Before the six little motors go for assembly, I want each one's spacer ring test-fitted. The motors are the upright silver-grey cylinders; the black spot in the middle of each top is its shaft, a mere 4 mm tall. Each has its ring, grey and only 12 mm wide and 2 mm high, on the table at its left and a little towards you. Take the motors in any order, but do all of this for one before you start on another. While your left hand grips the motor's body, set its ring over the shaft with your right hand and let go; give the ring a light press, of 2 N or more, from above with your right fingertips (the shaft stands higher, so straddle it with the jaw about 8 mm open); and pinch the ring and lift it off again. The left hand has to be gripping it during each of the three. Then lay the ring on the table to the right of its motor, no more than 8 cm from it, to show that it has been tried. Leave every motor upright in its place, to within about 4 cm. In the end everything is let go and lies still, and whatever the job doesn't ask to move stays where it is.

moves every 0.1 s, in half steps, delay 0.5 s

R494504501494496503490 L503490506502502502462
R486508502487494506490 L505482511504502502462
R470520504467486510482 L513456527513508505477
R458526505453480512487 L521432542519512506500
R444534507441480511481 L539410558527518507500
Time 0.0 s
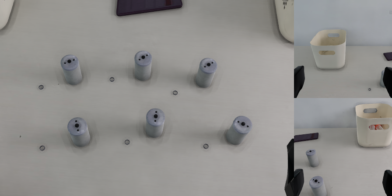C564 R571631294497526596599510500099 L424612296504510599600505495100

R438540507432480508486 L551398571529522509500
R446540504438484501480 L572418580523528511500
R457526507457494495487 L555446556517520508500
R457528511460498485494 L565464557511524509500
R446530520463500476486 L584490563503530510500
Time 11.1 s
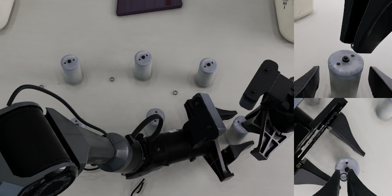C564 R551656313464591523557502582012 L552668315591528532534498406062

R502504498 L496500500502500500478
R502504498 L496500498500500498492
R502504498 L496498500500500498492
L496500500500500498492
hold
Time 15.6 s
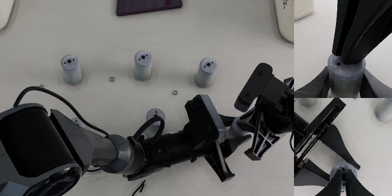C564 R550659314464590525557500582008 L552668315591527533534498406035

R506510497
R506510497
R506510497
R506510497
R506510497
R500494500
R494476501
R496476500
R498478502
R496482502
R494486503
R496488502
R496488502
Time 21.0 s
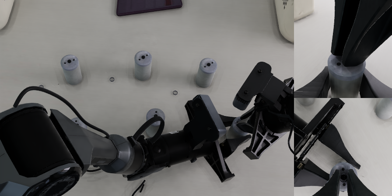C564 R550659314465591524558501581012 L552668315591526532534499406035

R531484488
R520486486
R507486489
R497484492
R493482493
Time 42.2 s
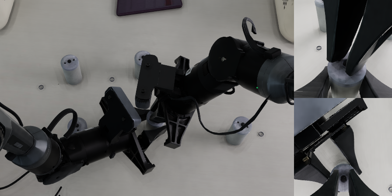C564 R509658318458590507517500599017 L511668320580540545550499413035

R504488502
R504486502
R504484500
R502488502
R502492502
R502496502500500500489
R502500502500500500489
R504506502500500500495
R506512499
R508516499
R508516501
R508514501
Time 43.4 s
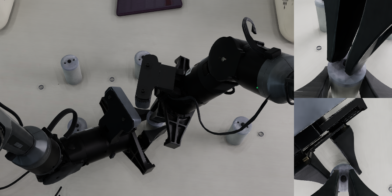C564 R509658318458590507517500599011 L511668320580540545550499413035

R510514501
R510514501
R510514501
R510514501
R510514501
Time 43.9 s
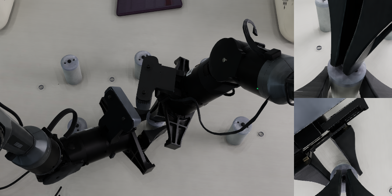C564 R509659318457590507516500599008 L511668320580540545550498414035

R508512501
R508512501
R508512501
R508512501
R508512501
R508512501
R508512501
R508512501
R508512501
R508512501
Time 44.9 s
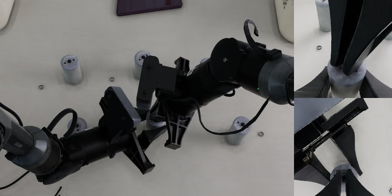C564 R509659318456590507516500599008 L511668320580540545550498414035

R504492500
R500474498
R498476498
R500478498
R498480500
R496482502
R496482502
R496484500
R496484500502496500517
R496484500502496500517
R496484498502496500509
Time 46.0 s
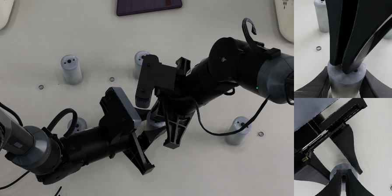C564 R510659318458590507519501598008 L511668320580540545549500413035

R496484498
R494484501
R494486499
R496488498
R498492500
R498496500
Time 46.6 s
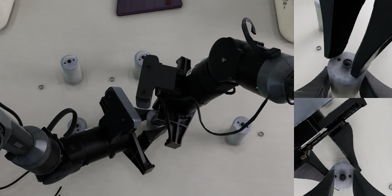C564 R510659318459591507518500598024 L511668320580540545550499413035

hold
hold
hold
R502504500
R504508500
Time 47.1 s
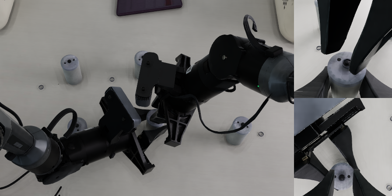C564 R510657319458591508517500598024 L511668320580540545550499413035

R504512500
R504516500
R504518498
R504520496
R502520498
R502520500
R502518502
R504518502
R504516500
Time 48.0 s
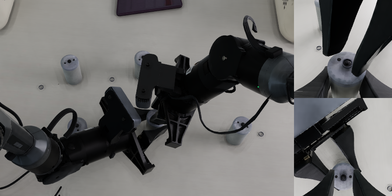C564 R510658318458591507516500599024 L511668320580540545550499413035

R504516500
R504516502
R502514502
R502508502500502500486
R502506502500502500486
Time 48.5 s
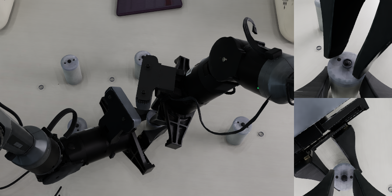C564 R510658318458590507515499599024 L511668320580540545550499413035

R503506506500502500492
R502506500
R504506500
R504506500
R500496500
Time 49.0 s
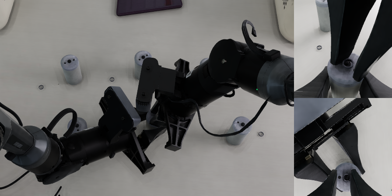C564 R509659318458590507516500599015 L511668320580540545550498414035

R498486498
R498478498
R498468498
R496462498
R496458498
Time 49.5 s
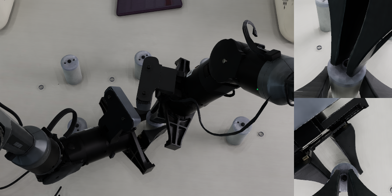C564 R509659318457590507517500599012 L511668320580540545550498414035

R500458498
R504458498
R520466498
R532472496
R534478494
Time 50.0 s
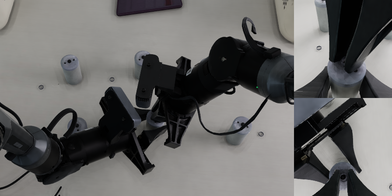C564 R510659318459591507518501598012 L511668320580540545550499413035

R525482489
R511480489
R501478490
R495478491
R495478491
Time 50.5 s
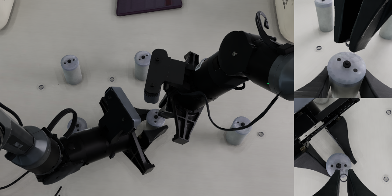C564 R514656319459591508519500598012 L511668320580540545550499413035

R495478491
R495482491
R497488494
R498494498
hold
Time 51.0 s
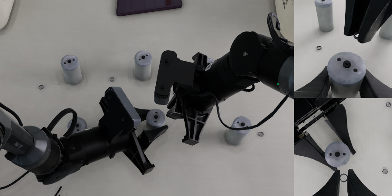C564 R517656319459591508518500598012 L511668320580540545550499413035

hold
hold
R513504505 L500500500500500500528
R529508507 L500500500500500500528
R533542506 L494486497502500498518
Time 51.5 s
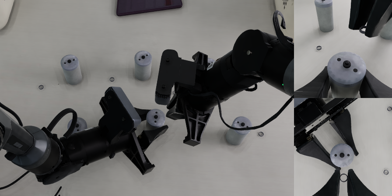C564 R517654318458590507517500598012 L511668320580540545550499413035

R530576502 L492466499503500494500
R516604502 L472434487503500494500
R507618507 L457406479505500493500
R503596508 L429392482505498493500
R503570508 L408394489505498495500
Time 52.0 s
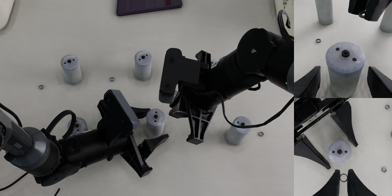C564 R519655318457590507517500598012 L510671319578543544550499413060

R503540506 L387398499504496496500
R502526500 L375400503502496498500
R504518498 L368406505502496500500
R506516497 L364410506502498500500
R506514497500500496513 L359434513500496502500
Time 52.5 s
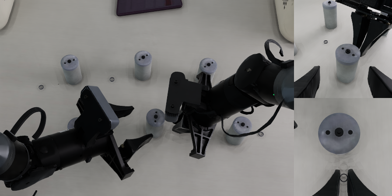C564 R521672318457590507517501599012 L499659315578543546551498414061

R506514497500500496513 L355450519498496502500
R504512498500500496507 L359476535502498500500
R504508498 L362498546504498500500
R502504498 L375528553504498502500
L386548560504498502500
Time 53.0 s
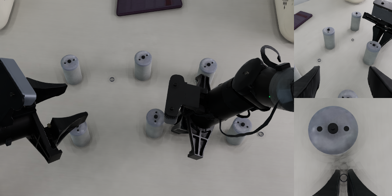C564 R521674319456590508517500598014 L470642317574544551557498418061

L408550555
L425546551506500501500
L452526536508502501500
L471512528508502499500
L486498518508504499500
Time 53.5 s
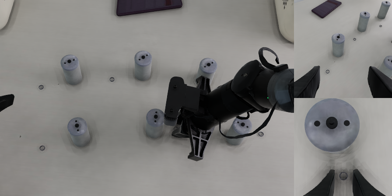C564 R521676319458590508518500598024 L440644326569547554563496423061

L495490513508504499500
L501484510508504497500
L503482508508504497500
L503482508508504497500
L501482508508504497500
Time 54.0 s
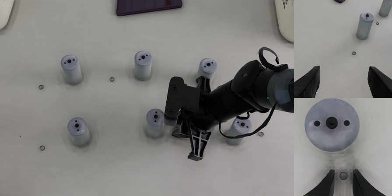C564 R521676319458590508518500598024 L427654333567549556565496425061

L501486508506502499500
L500492504
L502496502
hold
hold
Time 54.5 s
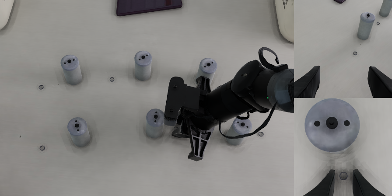C564 R521676319458590508518500598024 L427654333568548556565497424061

R500486500
R500472500
R500434500
R496396502
R491372505
R487368506
R464396498500498502500
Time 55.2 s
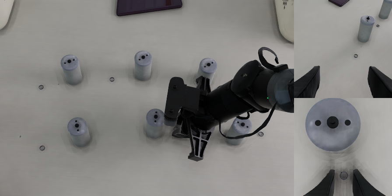C564 R522676319459591508518500598024 L427653334568547556564498423061

R441424495500496500500
R400450488500490498500
R369464485500488498500
R347476482500486496500
R338482479497486494500
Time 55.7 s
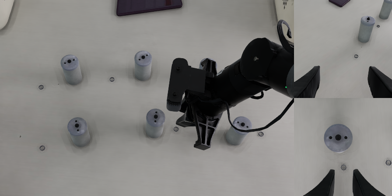C564 R521659318460591507517500599024 L426653334568546556564498423061

R334482479497486494500
R336482479499486494500
R342482478499486494500
R350480477499486494500
R379488482499490494500
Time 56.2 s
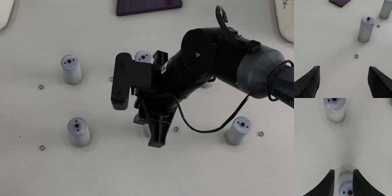C564 R499652315463593504507498600024 L426653334568546556564498424061

R403498483498492496500
R441532491
R466562498498498500500
R482578502
R485580506
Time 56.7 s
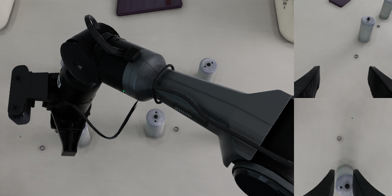C564 R465653311469595500494498600024 L426653334568546556564498424061

R487558506503500506500
R487536506503500508500
R486508504501500508500
R486492504501500508500
R486484502499500508500
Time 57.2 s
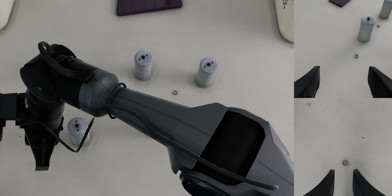C564 R456666309473596497491501600024 L426653334568546556564498424061

R486482502499502508500
R488482501499502506500
R488484501499502506500
R488484501499502506500
R490486503
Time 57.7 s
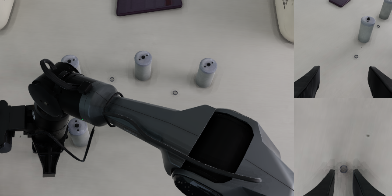C564 R457674309474596498490499600024 L426653334568546556564498423061

R492488503
R496492502
R496494502
R498494502
R498496500
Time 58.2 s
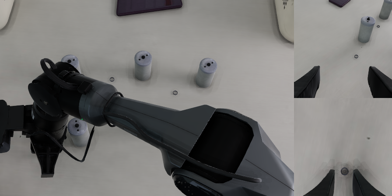C564 R456674309472596497491500600024 L426653334568546556564498423061

R500498500
hold
R500502500
R498506500
R498512500
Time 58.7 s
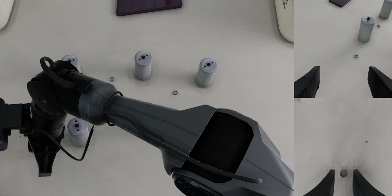C564 R455673309471596497491500600024 L426653334568546556564498423061

R498516502
R502522502
R504526502
R506528499
R510530497
R512528497
R510524497
R510522499
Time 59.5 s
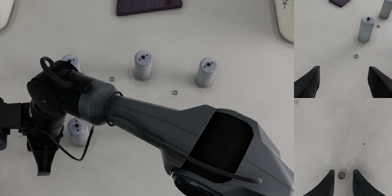C564 R454673310469595499491498600024 L426653334568546556564498423061

R510522499
R510522499
R508518499
R506510499498500498486
R504506500500500500486
